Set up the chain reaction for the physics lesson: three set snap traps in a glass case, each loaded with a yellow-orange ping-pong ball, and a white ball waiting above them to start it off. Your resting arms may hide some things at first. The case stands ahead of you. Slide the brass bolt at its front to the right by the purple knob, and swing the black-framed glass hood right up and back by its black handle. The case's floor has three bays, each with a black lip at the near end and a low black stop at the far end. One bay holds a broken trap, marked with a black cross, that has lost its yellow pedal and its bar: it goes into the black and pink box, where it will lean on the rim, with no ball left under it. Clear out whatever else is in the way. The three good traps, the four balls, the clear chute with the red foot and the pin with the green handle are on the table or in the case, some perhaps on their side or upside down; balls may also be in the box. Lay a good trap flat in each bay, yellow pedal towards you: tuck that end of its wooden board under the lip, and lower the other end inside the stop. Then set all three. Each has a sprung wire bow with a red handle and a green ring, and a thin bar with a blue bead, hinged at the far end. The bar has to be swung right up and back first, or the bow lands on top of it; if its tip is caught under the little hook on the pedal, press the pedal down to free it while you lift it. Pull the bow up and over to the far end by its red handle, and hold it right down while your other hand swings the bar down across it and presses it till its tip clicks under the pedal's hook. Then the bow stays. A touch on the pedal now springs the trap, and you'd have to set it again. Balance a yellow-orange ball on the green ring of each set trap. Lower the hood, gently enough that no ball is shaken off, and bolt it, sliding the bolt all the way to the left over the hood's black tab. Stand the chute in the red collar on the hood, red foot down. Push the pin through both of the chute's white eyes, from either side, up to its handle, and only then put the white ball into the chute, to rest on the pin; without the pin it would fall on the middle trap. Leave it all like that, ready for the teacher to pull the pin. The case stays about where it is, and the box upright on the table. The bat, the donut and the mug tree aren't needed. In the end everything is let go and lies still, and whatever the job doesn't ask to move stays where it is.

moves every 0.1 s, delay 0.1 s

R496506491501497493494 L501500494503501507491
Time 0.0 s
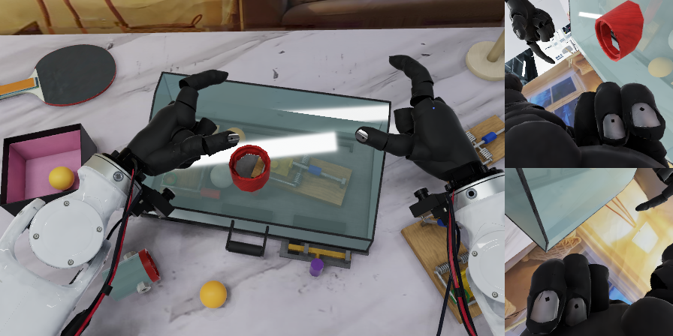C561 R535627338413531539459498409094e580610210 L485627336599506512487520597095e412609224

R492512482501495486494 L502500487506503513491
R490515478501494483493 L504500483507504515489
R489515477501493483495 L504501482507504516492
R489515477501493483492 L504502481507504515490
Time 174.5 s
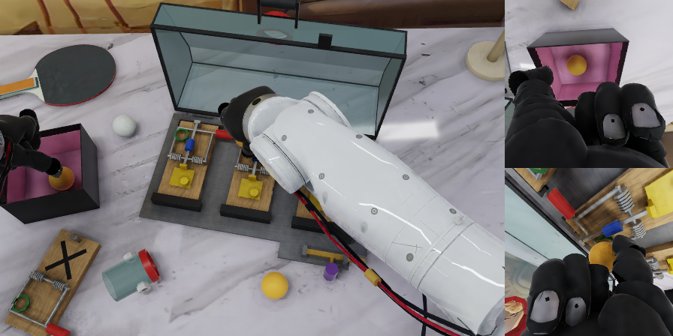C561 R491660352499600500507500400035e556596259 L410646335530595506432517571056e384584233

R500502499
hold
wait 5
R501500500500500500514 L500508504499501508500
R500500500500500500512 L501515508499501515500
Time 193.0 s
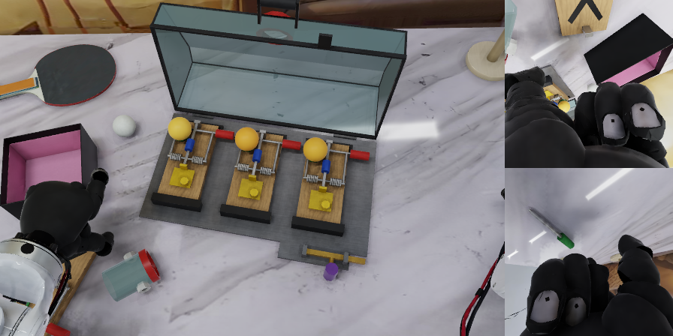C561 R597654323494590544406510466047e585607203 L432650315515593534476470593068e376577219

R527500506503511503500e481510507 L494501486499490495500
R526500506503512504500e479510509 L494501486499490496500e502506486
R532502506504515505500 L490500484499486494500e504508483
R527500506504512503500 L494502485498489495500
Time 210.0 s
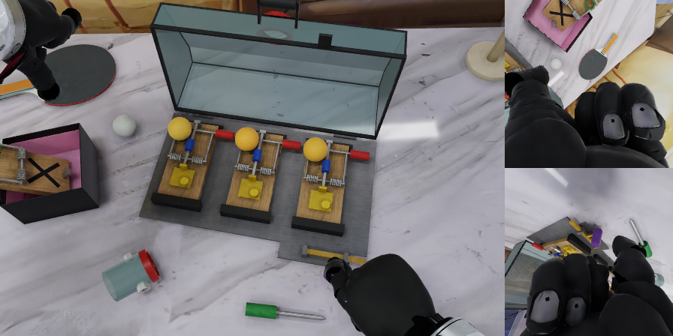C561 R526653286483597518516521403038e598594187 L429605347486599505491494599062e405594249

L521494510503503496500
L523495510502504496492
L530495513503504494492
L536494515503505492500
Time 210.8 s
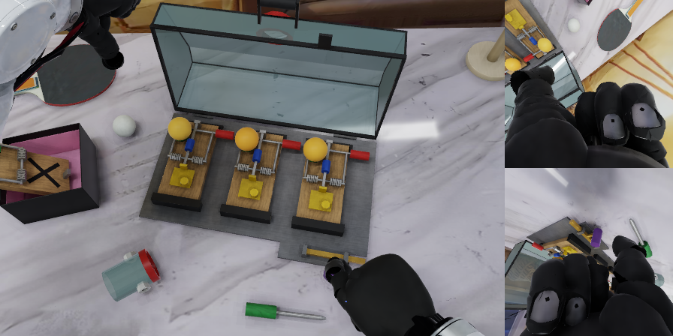C561 R526653286483597518516521403038e598594187 L451602356504599512500488599054e413594256

L523497509502503495500
L523496509502504495492
L529495513503505493492
L535495514503505492500
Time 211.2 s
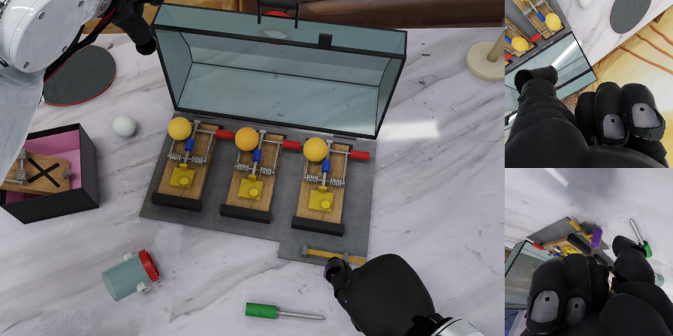C561 R526653286483597518516521403038e598594187 L462600360514598515504485599047e418594259

L523497509502503495500
L523497509502504495500
L529496513503505493500
L535496514503505492500
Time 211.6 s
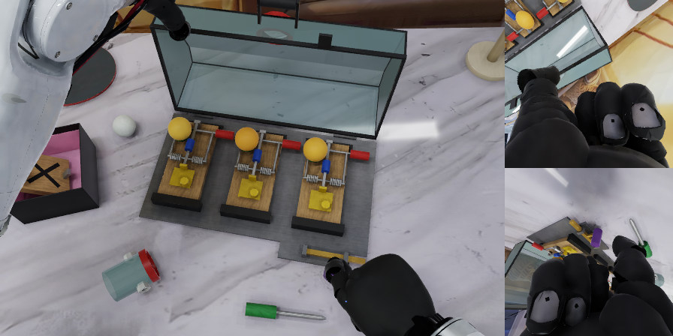C561 R526653286483597518516521403038e598594187 L472599365523596517508481598045e423593261

L523497509501503495500
L523498509502504495500e507495507
L529497513503505493500
L532499513503505493500
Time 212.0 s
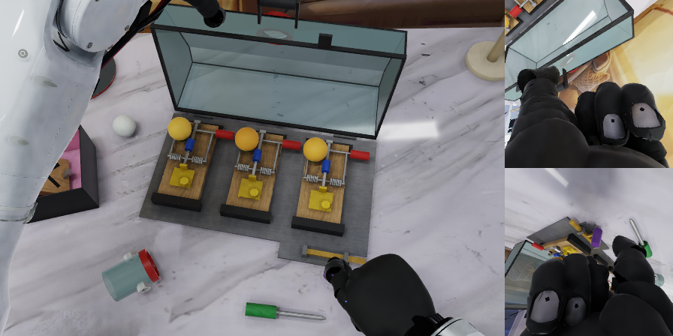C561 R526653286483597518516521403038e598594187 L484598369533593518512477597045e427592264

L524498509502504495500
L519499507502503495500
L518499508502503495500
L517500506501503496500
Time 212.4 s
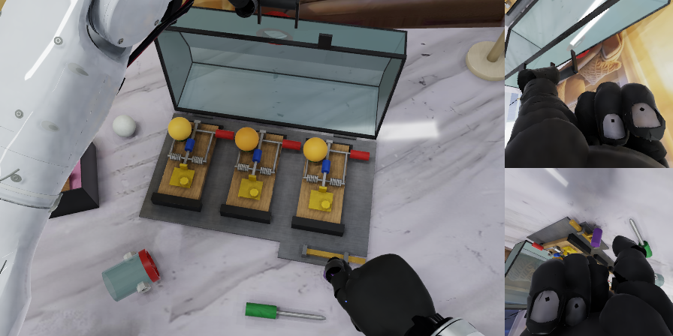C561 R526653286483597518516521403038e598594187 L493598373541589519515473595045e432591266

L514499505501503496500
L512498505501502497500
L509499504501502498500
L509498503502502498500
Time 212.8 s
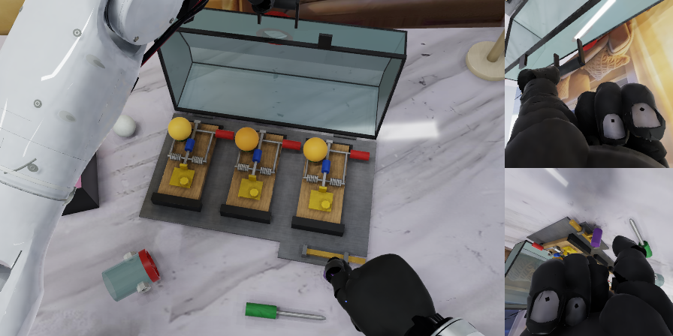C561 R526653286483597518516521403038e598594187 L498598375546587518517471594045e435590267

L508499503
L508499503501501498500
L508498503501502498500
L505499502
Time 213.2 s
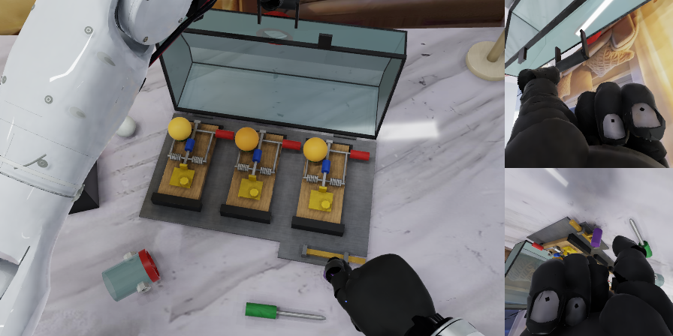C561 R526653286483597518516521403038e598594187 L501598376549585519518469594045e436589268

L503498501
L502498500
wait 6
L500508499
L501514498
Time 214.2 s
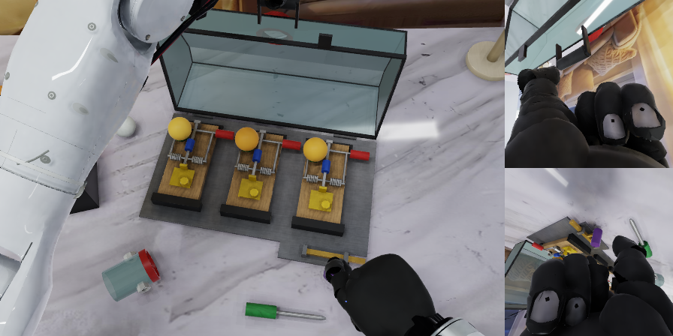C561 R526653286483597518516521403038e598594187 L502598376549585519518469593045e437589268

L500519497
L498513499
L498510499
L498510499
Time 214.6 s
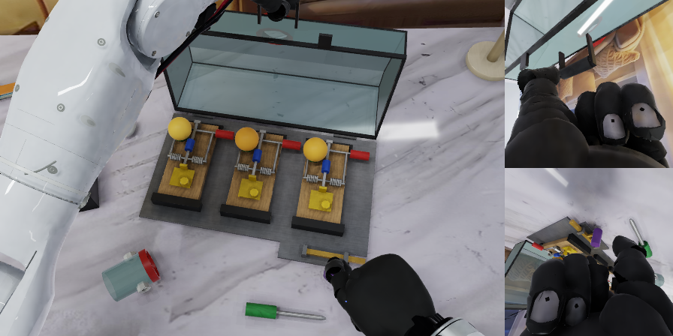C561 R526653286483597518516521403038e598594187 L503602375550585519519469593045e437590267

L498511499
L498511500
L498511499
L498511499
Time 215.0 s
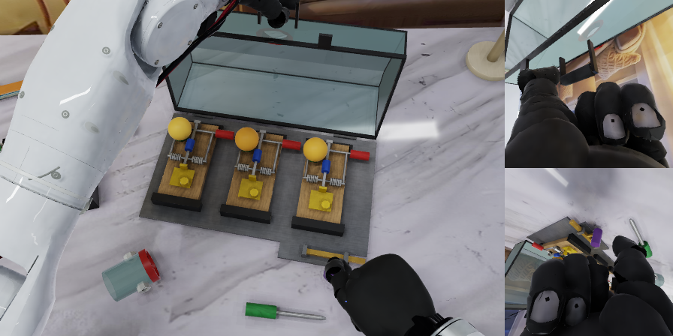C561 R526653286483597518516521403038e598594187 L503605375550585519519468593045e436591266

L498508499
L498505500499499500460
L498503500500499500460
L498502500500499500489
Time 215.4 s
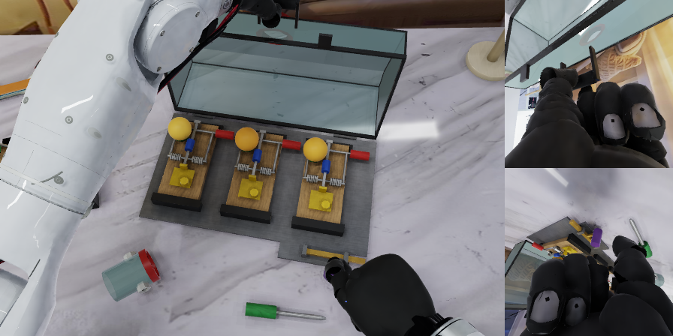C561 R526653286483597518516521403038e598594187 L503607375550585519518469593014e436592266

L498503500500500500491
L498503500499500500491
L498502500499499500491
L498502500
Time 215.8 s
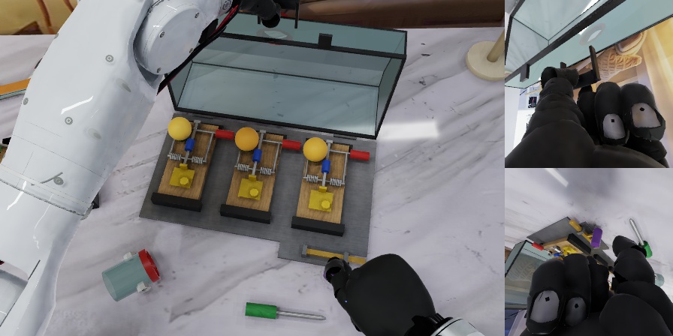C561 R526653286483597518516521403038e598594187 L503607375550584519518468593013e436592266

L498502500
L498502500
L499502500
L499502500
L499502500
L499502500
L499502500
L499502500
L499502500
L499502500
L499502500
L499502500
L496501485
L493501470
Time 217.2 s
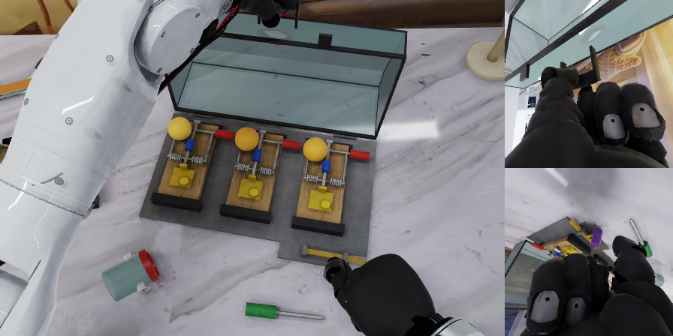C561 R526653286483597518516521403038e598594187 L503607374550585519518469593013e436593264

L492502465
L493504464
L492507464
L492508464
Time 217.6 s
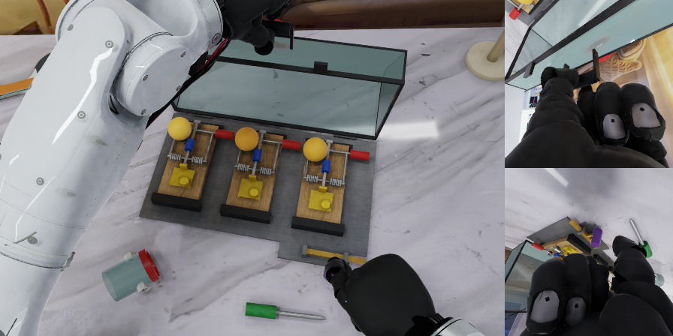C561 R526653286483597518516521403038e598594187 L500606361550584519517468593013e430600255

L493511464
L493513464
L493514465
L493517466
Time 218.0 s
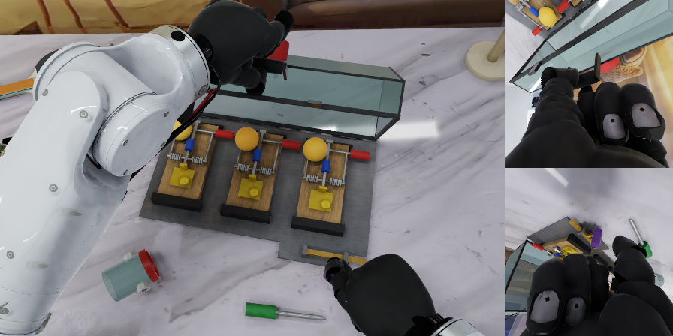C561 R526653286483597518516521403038e598594187 L498609347550584519517468593013e424606244

L493519466
L493520467
L494523468
L494525469e482502470
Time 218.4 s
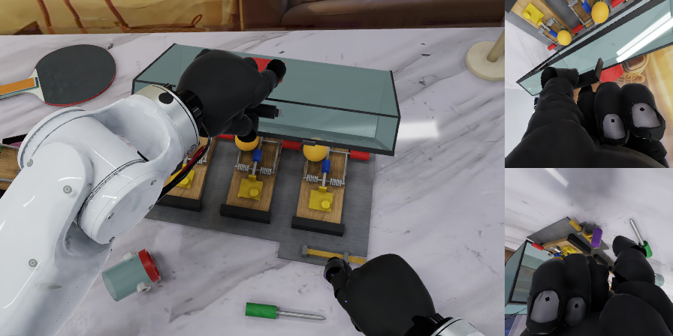C561 R526653286483597518516521403038e598594187 L495615333550584519517468593013e418610232

L494526471e483500471
L494529472
L495530473
L495531474
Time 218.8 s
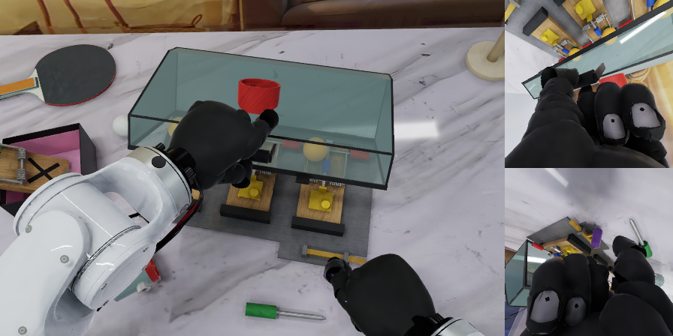C561 R526653286483597518516521403038e598594187 L493624322550584520518468593013e412610221

L495533477
L496533479
L496533480
L496533483
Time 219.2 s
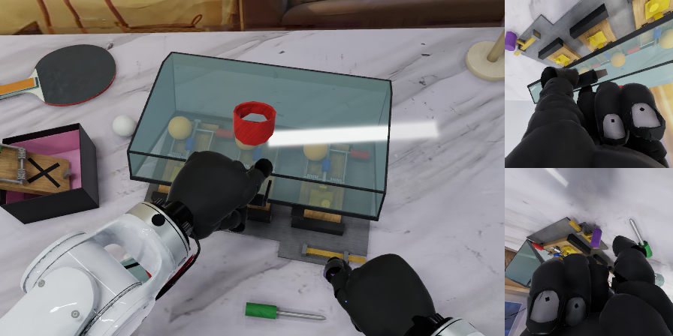C561 R526653286483597518516521403038e598594187 L491636313550585519518469593013e409609211

L497532485
L498523490
L498520493
L500517495
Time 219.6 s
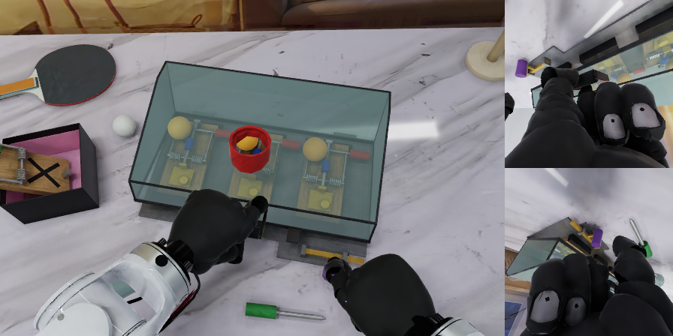C561 R526653286483597518516521403038e598594187 L489649307549585518518470594013e408608206

L500511497
L500509498
L501509498
L501510498
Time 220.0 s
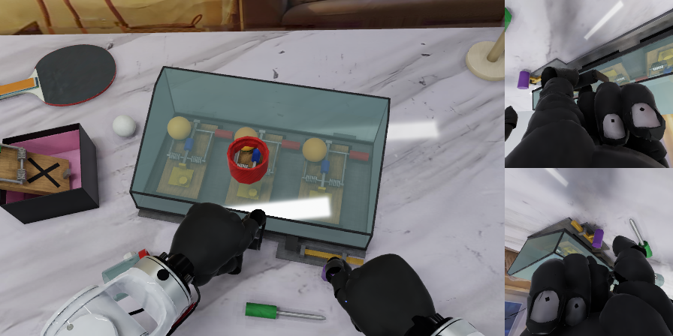C561 R526653286483597518516521403038e598594187 L489654305549585518518470594013e408608204

L502506499
L502504499
L502503500
L502503500
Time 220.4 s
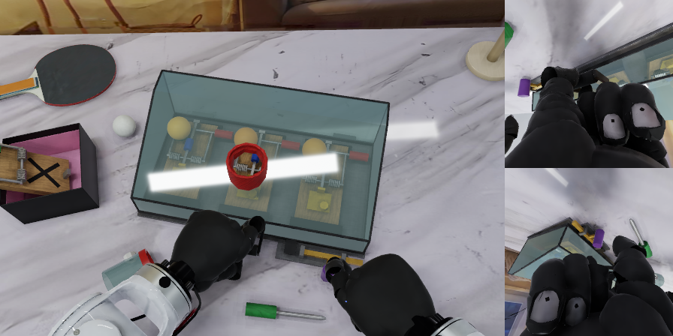C561 R526653286483597518516521403038e598594187 L488658304549585518518470594013e409608204

L502503500
L502504500
L503504500
L502503500
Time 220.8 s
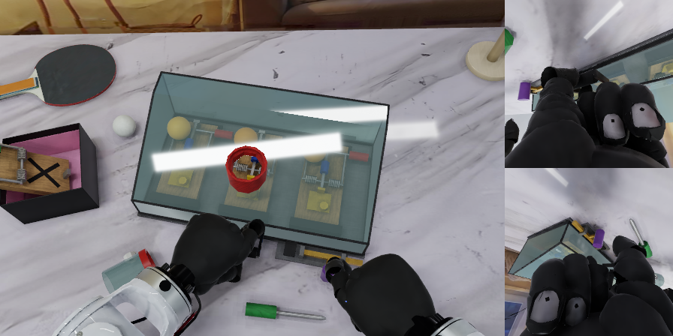C561 R526653286483597518516521403038e598594187 L488660304549585519518469593013e409609204

L502503499
L502503499
L502503499
L502503499
L502503499
L502503499
L502503499
L502503499
L502503499
L502503499
L502503499
L502503499
R493506508 L502503499
R487513516 L502503499
R485515520500501500500 L502503499
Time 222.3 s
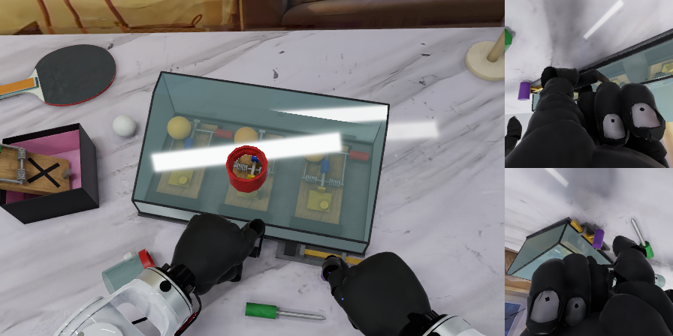C561 R525655288483597518516521403038e596596188 L489660304550585519517469593013e409609204

R488513518 L502503499
R490510514 L502503499
R493510510 L502503499
R495510506 L502503499
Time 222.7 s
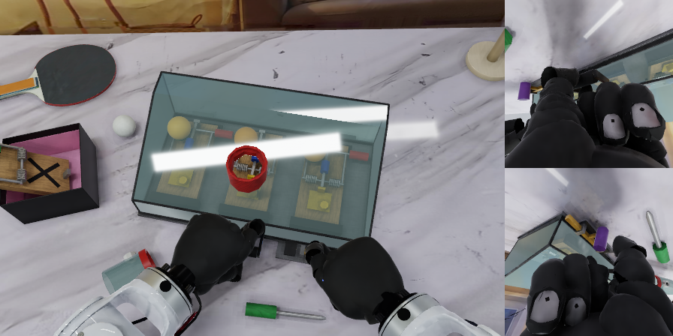C561 R521660294483597519515521403038e591602193 L489660304550585519517469593013e409609204

R496509504 L502503499
R497507503 L502503499
R499506502 L502503499
R499507501 L502503499
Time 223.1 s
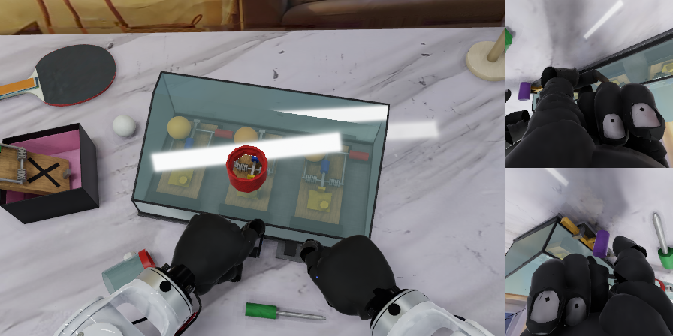C561 R520663296483597519515521403038e589604194 L489660304550585519517469593013e409609204

R499508500 L502503499
R499508500 L502503499
R500505500 L502503499
R499502500500500500460 L502503499
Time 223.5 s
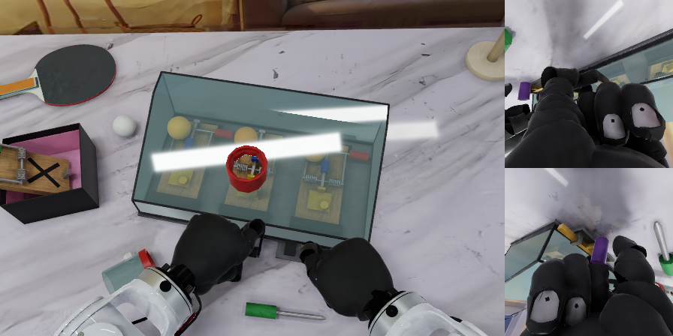C561 R520666296483597518515521403039e588604195 L489660304550585519517469593013e409609204

R499500500500500501460 L502503499
R499500500499500501488 L502503499
R499500500499500500488 L501503499
R499500500500500500488 L501503499
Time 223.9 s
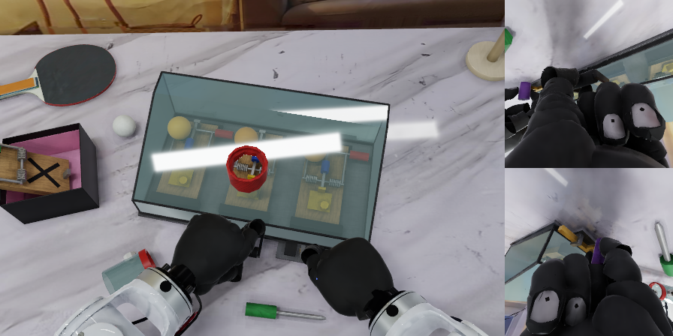C561 R520666296483597518514521403016e588604195 L489660304550585519517468593013e409609204

L502503499
L501503499
L501503499
L502503499
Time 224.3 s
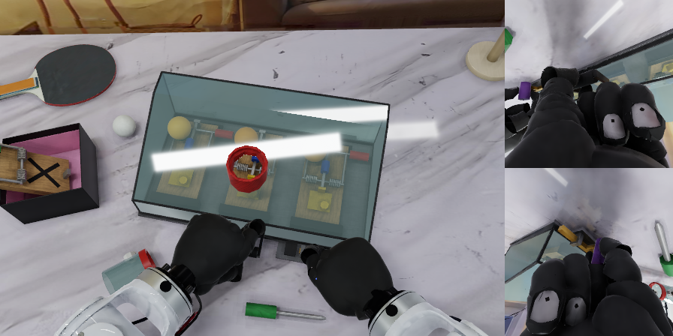C561 R520666296483597518515521403016e588605195 L489660304550585519517468593013e409609204

L501503499
L501503499
L502503499
L501503499
L501503499
L501503499
L501503499
L501503499
L502503499
R495500500 L501503499
R491500501 L501503499
R489500502 L501503499
R490500501 L501503499
R492500501 L502503499
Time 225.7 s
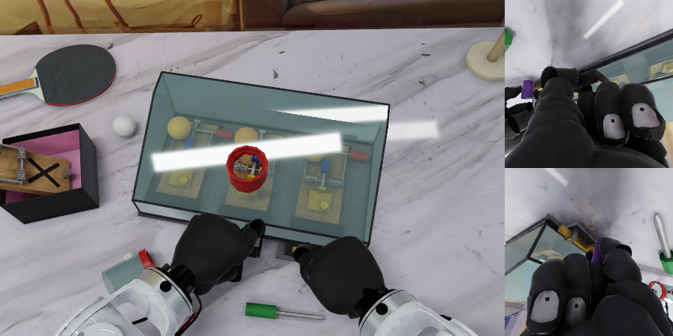C561 R517666297483597519514521403016e586606196 L489660304550585519517468593013e409609204

R492500501 L501503499
R492500501 L501503499
R492500501 L501503499
R495500500 L501503499
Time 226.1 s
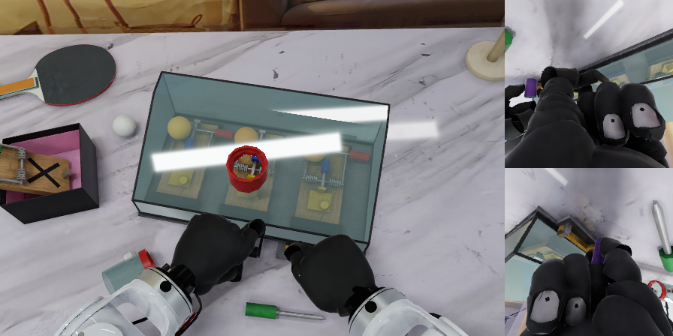C561 R514666297483597519514521403016e584607196 L489660304550585519517468593013e409609204

R496500500 L502503499
R496500500 L502503499
R496500500 L502503499
R496500500 L502503499
R496500499 L502503498
R497500499 L502503498
R497500499 L502503498
R497500499 L502503498
R497500499 L502503498
R497500499 L502503498
R497500499 L502503498
R497500499 L502503498
R497500499 L502503498
R497500499 L502503498499501500522
R497500499 L502503498499501500522
R497500499 L502503498499501500512
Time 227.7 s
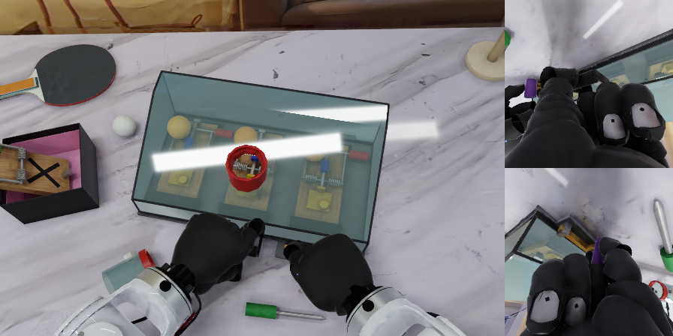C561 R514666298484597519514521403016e584607197 L488661304549585519517469594020e409609204

R497500499 L504496501
R497500499 L504496502
R497500499 L503496502
R497500499 L502497501
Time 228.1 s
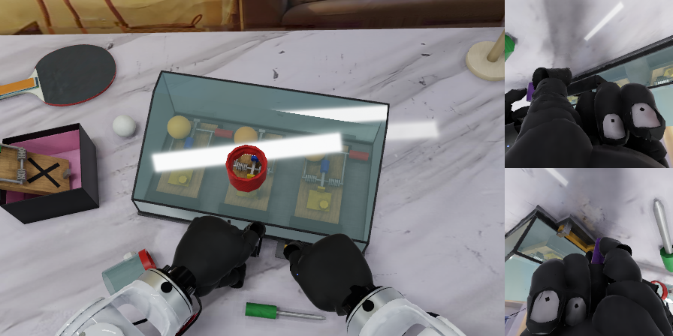C561 R514666298484597519514521403016e584607197 L488661304549585518518470594027e409609204

R497500499500499500528 L497484498
R497500499500499500528 L493470496
R497500499500500501517 L493476497
R504486498 L483487494499496498507
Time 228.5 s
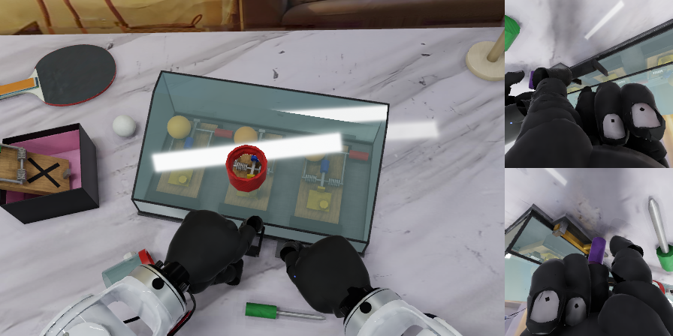C561 R513666297483597518515521403034e584607196 L487654303550585518518469593027e406607202

R507472494 L471491490497492495507
R507474495 L474494492497493497500
R515481503501499500500 L475500492497493497508
R525482510 L471503491496490495508
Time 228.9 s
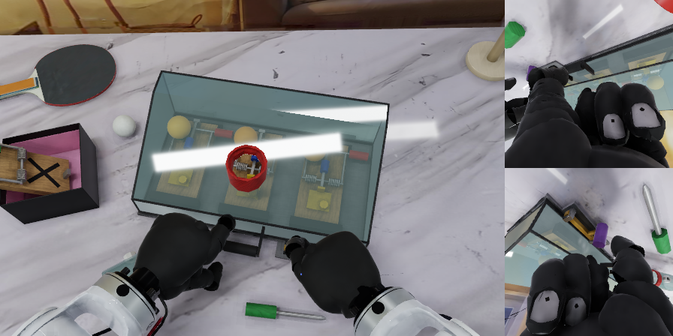C561 R515657296482597519514521403035e587605195 L479650301553583520508472596035e402603196

R530481515502499499500 L468506490495490495500
R529484516 L470505490496491495509
R530486518502499500500 L469504491496490495509
R531485520503499500500 L469505490495490495500
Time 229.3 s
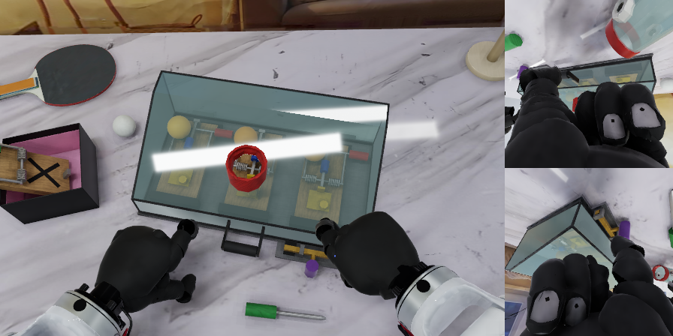C561 R525651301481596519516523404035e594600196 L467651298557579523493478597045e400599189

R522491514 L480503494497494498500
R510497506 L478503493497493497508
R502500501 L470503491496490495508
R502500500 L469505491496491496500
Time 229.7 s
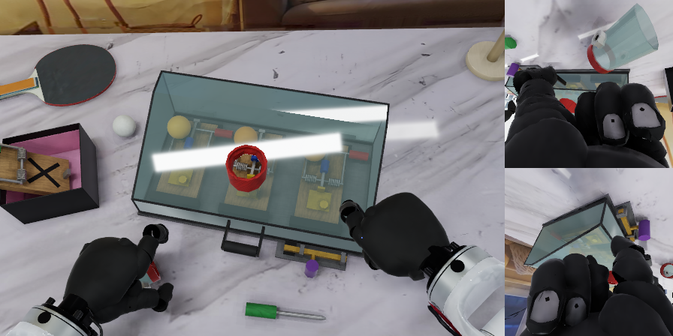C561 R531648305481596522517525405035e597598197 L457652295559577525480484597053e399596183

R502500500 L469505491496491495509
L468504491496490495508
L470506490496490496500
L482504494497494498500
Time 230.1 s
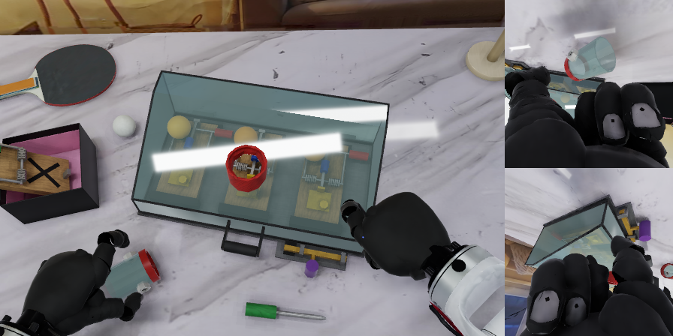C561 R532648305481596522517525405035e597598197 L445653292561573529466491594062e398592178

L485503495498496498509e497494496
L485502495498495497509e496493496
L484504494497496499500
L487504495498497499500
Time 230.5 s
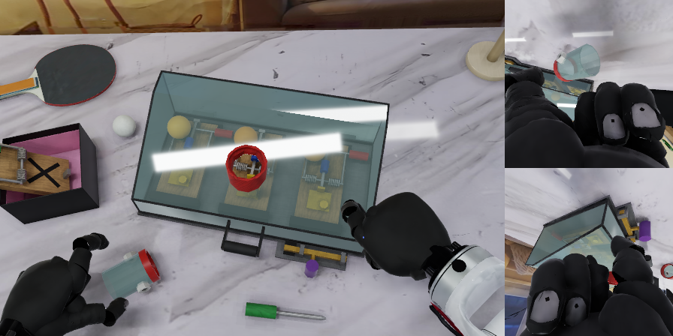C561 R532648305481596522517525405035e597598197 L439654291562572531459495591069e398589175

L489503497498497499500
L491502497498497499500
L491502497499497499500
L492502497499497499500
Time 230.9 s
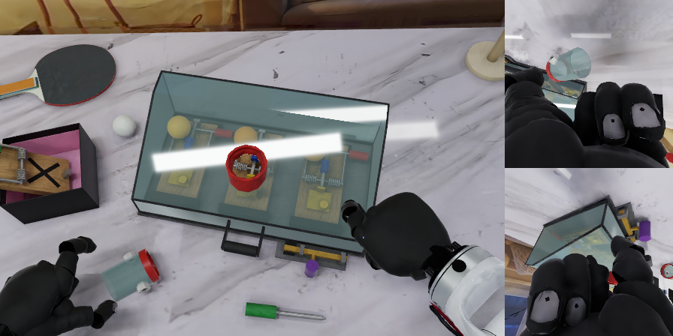C561 R532648305481596522517525405035e597598197 L435654290562571532456498590070e398588174

L492502497499497499500
L493502498
L496502498
L498501499
